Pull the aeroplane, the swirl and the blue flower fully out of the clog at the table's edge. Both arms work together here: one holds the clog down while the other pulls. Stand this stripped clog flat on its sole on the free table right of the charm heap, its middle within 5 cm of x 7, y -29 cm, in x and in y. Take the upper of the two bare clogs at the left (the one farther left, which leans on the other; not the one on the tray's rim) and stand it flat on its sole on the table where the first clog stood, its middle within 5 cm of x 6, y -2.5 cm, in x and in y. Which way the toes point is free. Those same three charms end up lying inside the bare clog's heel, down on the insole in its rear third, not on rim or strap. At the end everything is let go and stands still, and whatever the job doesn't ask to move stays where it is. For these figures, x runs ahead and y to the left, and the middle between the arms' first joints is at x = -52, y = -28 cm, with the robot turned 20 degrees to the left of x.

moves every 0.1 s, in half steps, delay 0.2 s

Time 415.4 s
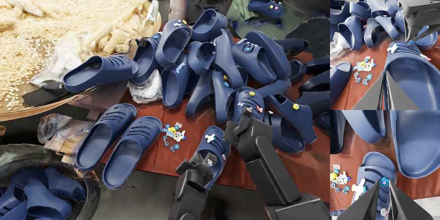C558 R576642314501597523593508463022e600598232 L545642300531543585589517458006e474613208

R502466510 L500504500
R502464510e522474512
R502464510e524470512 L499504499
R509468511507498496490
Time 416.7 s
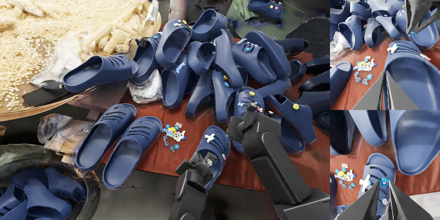C558 R575635315500597525593509464022e603594234 L545642300531543585589518458006e473612209

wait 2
R477494501503488500490
R452488501504478498490
R415482500508466497490
R387476500511454497490
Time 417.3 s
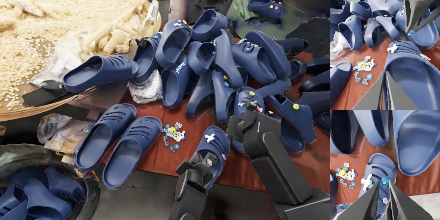C558 R575634315500597526594509466022e604593234 L545642300531543585589518458006e473612209

R366470500514448497490e467486521
R353468499514446500490e460480525
R361470493515446495490
R368478485514450497490
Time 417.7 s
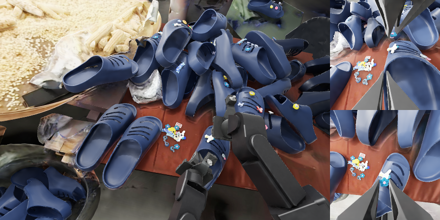C558 R556630316494594532600507499022e600591236 L545642300531543585589518459006e473612209

R368490468511450497490
R366492459511452497490
R367498446511452497490
R371502436511454497490
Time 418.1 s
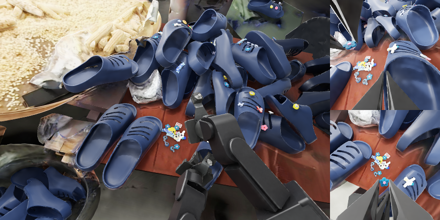C558 R533626313485592537594501535022e593590239 L545642300531543585589518459006e473612209

R373508427510454498490
R376514424511454497490e455504501
R377524420510456495490e449506501
R379522419508454494490
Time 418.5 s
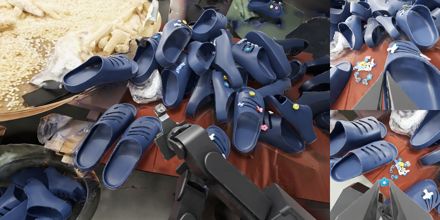C558 R510625303475589539578495562022e586590240 L545642300531543585589518459006e473612209

R382530433507460498490
R392546445507468498490
R424574472503484497490
R466558490e459506494 Le500500500
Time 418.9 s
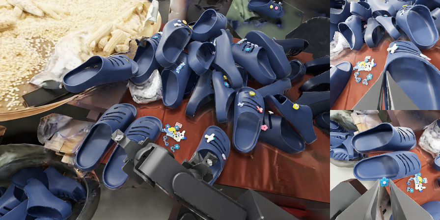C558 R487629289465586536556489582022e577590240 L545642300531543585589518459006e473612209

R480574498496504493490
R482552496e470500497 Le500500500
R485536486494500497490e479492502 Le500500500
R481530488
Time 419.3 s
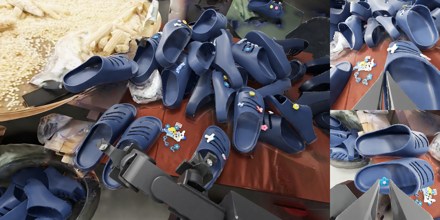C558 R480639289464586537553486584022e569590240 L545642300531543585589518459006e473611209

R487518502e482492502 Le500500500
R493512502e486486506 Le500500500
R489500498e488480510 Le500500500
R490496499e490480510 Le500500500
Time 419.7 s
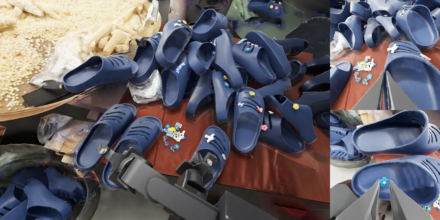C558 R479645288464587535552488584022e566589240 L545642300531543585589518459006e473611209

R489520503
R489522500e480492501 Le501500499
R496520496e485486505 Le501500499
R491504495e487480507 Le500500500
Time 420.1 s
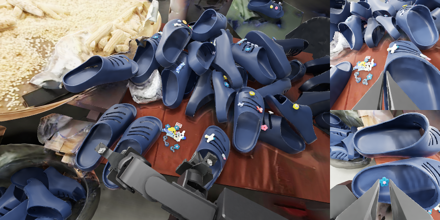C558 R478646289464586535552488584022e565586242 L545642300531543585589518459006e473611209

R490510505
R493512504e483488503 Le501500499
R496514496e485484505 Le501500499
R491500497e485478508 Le501500499
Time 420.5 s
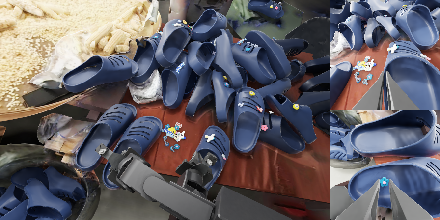C558 R477648289464586535552488584022e563584243 L545642300531543585589518459006e473611209

R489512503
R490514502501500499514
R493514496499502499510
R490506490499500501508
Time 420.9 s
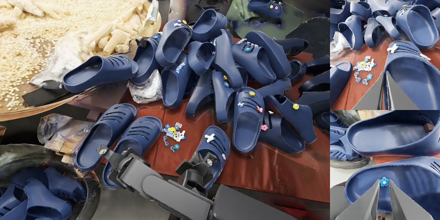C558 R477650290464586535552487584022e562582243 L545642300531543585589518459006e473611209

R491506492
R491504492
R491504492
R491504492
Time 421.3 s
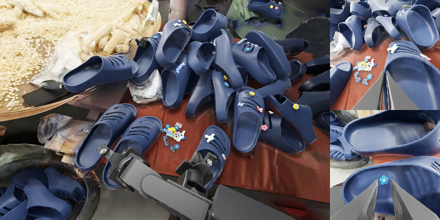C558 R477651290464586536552487584030e561582243 L545642300531543585589518459006e473611209

R494504495
R500504497
R501504499
hold
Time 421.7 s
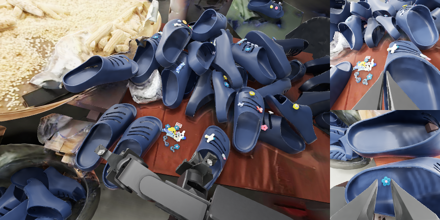C558 R476651289464586535552487584030e560582243 L545642300531543585589518459006e473611209

R501504499
R503476494
R504448490
R512408487
R535380500
R573384533500504508500
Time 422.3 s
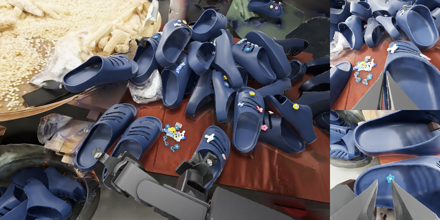C558 R475647285466588533552489585030e563581244 L545642300531543585589518459006e473611209

R589404543496508513500
R606444559489516514500e605496500
R610466570486518517500e596504492
R611478575482522519500
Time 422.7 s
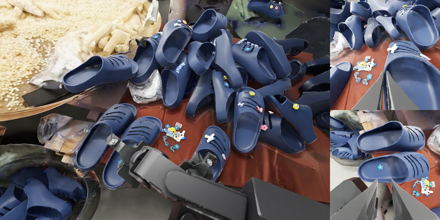C558 R488630289462587531555495583030e578576247 L545642300531543585589518459006e473611209

R622494574481524515500
R630496578481526515505
R630494578482526516505
R636498563479526516505
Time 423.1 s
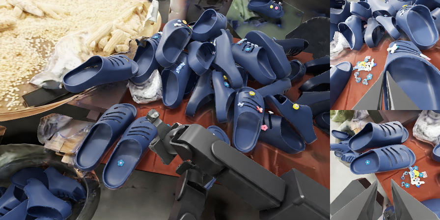C558 R507625300454586523563514576031e594575246 L545642300531543585589518459006e473611209

R643500547479526516500
R646510520481526515500e586524458
R646520497479526513500e592534446
R634522472481522518500
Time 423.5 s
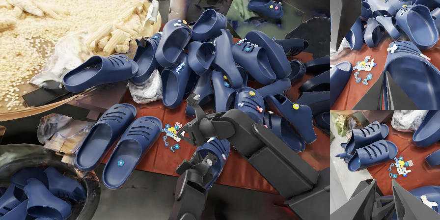C558 R530624310446582518571533563035e607575242 L545642300531543585589518459006e473611209

R626516462483518515500
R622508458485516516500
R619508461486516515500
R595518466488514510500
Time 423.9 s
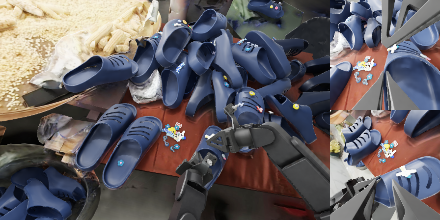C558 R555629304439578514574550545036e623580231 L545642300531543585589518459006e473611209

R570522473490512507500e537518455
R521526484496506504500e508524477
R491532495
R480530501
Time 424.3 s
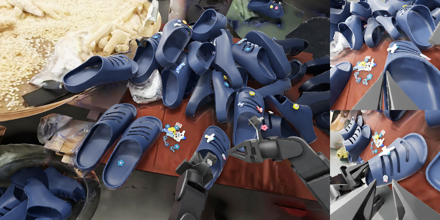C558 R572634298434574513574559532036e633583222 L545642300531543585589518459006e473611209

R472534498
R481526493
R497516494
R506504500
